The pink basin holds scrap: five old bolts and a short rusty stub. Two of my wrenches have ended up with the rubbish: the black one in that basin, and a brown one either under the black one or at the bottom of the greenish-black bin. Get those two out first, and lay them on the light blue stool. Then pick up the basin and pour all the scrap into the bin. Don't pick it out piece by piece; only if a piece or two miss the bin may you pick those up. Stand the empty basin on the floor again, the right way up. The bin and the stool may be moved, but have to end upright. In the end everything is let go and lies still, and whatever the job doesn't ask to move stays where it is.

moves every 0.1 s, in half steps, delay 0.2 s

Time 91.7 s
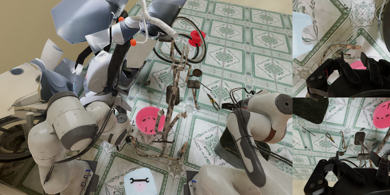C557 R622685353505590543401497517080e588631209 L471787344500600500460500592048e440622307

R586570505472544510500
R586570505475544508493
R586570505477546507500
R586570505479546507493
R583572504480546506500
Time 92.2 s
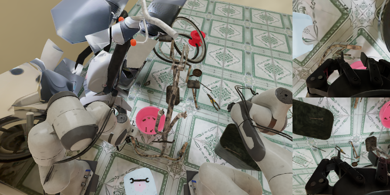C557 R635698352506596527409494541071e586620225 L471787344500600500460500592048e440622307

R582574502482546505493
R580576502482546505500
R570568500486540503500
R569568498486540503495
R571570497487542500495
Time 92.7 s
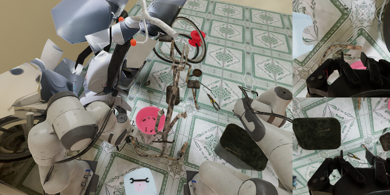C557 R648712351506599515424495565062e589612241 L471787344500600500460500592048e440622307

R566566497488538499500
R565570495488540499500
R564574494489540501500
R560568494491538500500
R562574493493538499491
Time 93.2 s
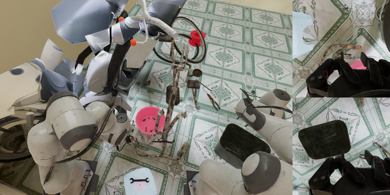C557 R658724350506600506441499581057e594609255 L471787344500600500460500592048e440622307

R562578493493540499491
R557572493493538499493
R558576490494538501500
R560580489496540500500
R557574488496536500500
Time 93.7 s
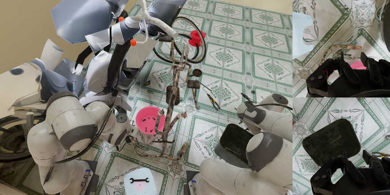C557 R667737348506600501461501592047e602608268 L471787344500600500460500592048e440622307

R556578487497538499500
R555582485497538499500
R550576488498536501500
R549580486498536501500
R547584487501538502500
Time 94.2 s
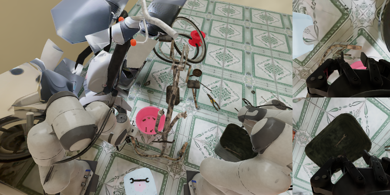C557 R676752345505600498483503599047e612611281 L471787344500600500460500592048e440622307

R547590487501542502500
R548594484504542503500
R548598484504542503500
R548598484504540503500
R546600485501540502500
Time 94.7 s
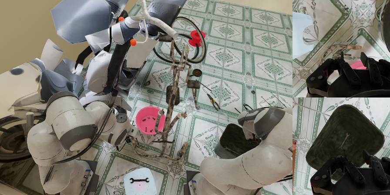C557 R683767341503600498506502600047e622617292 L471787344500600500460500592048e440622307

R543600487501538502500
R540600490502538504500
R537602492504536503500
R537604494504536503500
R535604493504534503500
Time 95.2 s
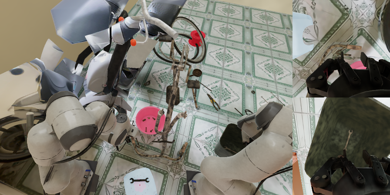C557 R689782338502600498525502597047e632625302 L471787344500600500460500592048e440622307

R529604496504532503500
R524598499504528503500
R522588502504524503500
R518574504503520501500
R514556506503516501500
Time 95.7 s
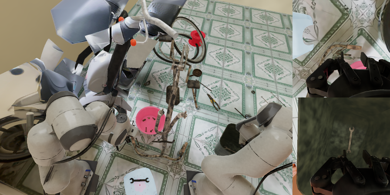C557 R694800335501600498541501591047e643638308 L471787344500600500460500592048e440622307

R510544506503512501500
R505536506503510501500
R503530505503508501500
R502526504503508501500
R502526504503508501500
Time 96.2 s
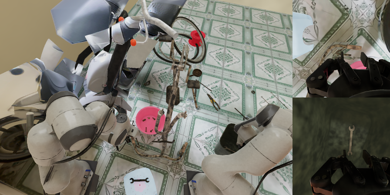C557 R696809335500600498546501589047e648646311 L471787344500600500460500592048e440622307

R502524504503508501500
R502524504503508501500
R502520504503508501500
R501516502503508501500
R499510503503506501500
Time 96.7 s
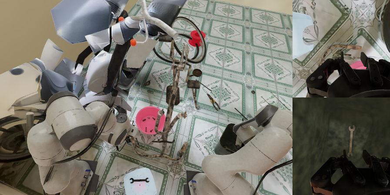C557 R696813335500600498546501589047e650649312 L471787344500600500460500592048e440622307

R499506503503506501500
R499504503503506501500
R499502503503506501500
R499502503503506501500
hold
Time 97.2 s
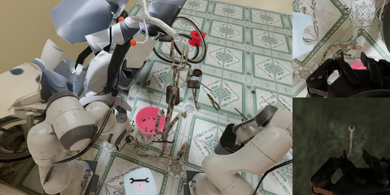C557 R696814335500600499547501588047e650650313 L471787344500600500460500592048e440622307

hold
hold
hold
hold
R504530500
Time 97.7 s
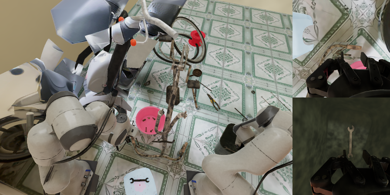C557 R696815336500600500549500587047e652651312 L471787344500600500460500592048e440622307

R509560500
R511576499
R513590500
R518594500
R517586502
R518580504
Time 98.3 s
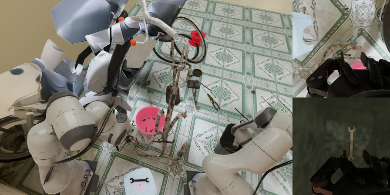C557 R697824335500600499550501587047e655659314 L471787344500600500460500592048e440622307

R513568504
R511558503
R508548503
R506542503
R505528502
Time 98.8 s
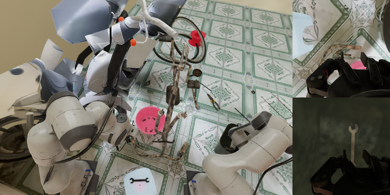C557 R698837335500600499551501586047e658671315 L471787344500600500460500592048e440622307

R505522502
R504520500
R504514500
R504514500
R504516498
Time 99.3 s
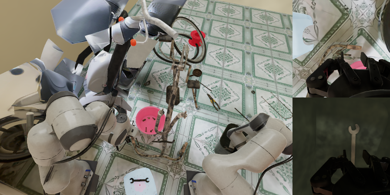C557 R699842336500600500551500586048e659676316 L471787344500600500460500592048e440622307

R504516498
R504516498
R502514499
R502512499
R502508499
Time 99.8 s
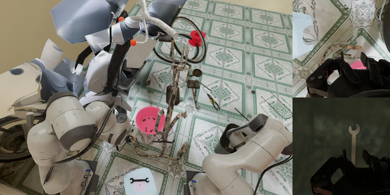C557 R699844336500600500551500586048e660679316 L471787344500600500460500592048e440622307

R502506499
R503504496
hold
hold
hold
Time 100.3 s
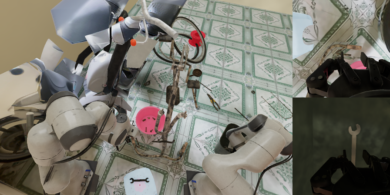C557 R699846336500600500551500586048e660680316 L471787344500600500460500592048e440622307

hold
hold
hold
hold
hold
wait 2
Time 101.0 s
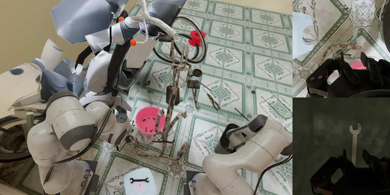C557 R699846336500600500549500587048e660680316 L471787344500600500460500592048e440622307

R500500500500500500460
R500500500500500500460
R500500500500500500460
R500500500500500500465
R500500500501500502474
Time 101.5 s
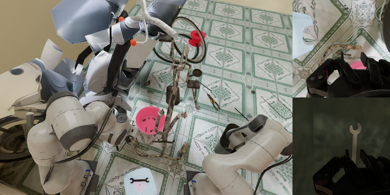C557 R699846336500600500549500587031e660680316 L471787344500600500460500592048e440622307

R498500501501500502474
R498500501500500500474
R500500500
hold
R498500501
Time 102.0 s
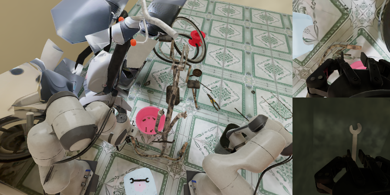C557 R699846336500600500549500587026e660679315 L471787344500600500460500592048e440622307

R498500501
R498478501
R497456499
R496412497
R493368495
R487330493
R483354489
R471344483496498505490
R453340484494498505490
R439330487491496505490
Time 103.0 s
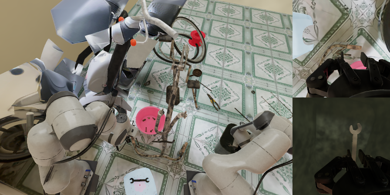C557 R702829338502600502549497587026e657665314 L471787344500600500460500592048e440622307

R443364489491498505490
R427358495491498505490
R417356496491500505490
R406346497491500505490
R422374493493502504490
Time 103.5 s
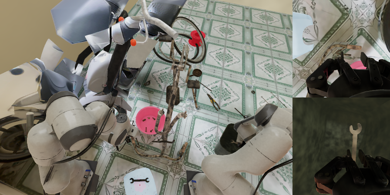C557 R696807339501600500546500589026e646645312 L471787344500600500460500592048e440622307

R416368494493502504490
R417374491493502504490
R415374488491500505490
R425392489493500504490
R439414487
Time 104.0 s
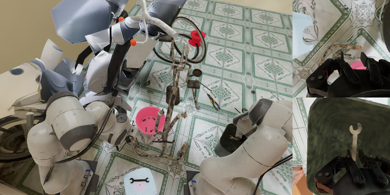C557 R685787341500600496544503590026e630629309 L471787344500600500460500592048e440622307

R458444484
R472466481
R483478480496504500490
R486484482496504500490
R486484487
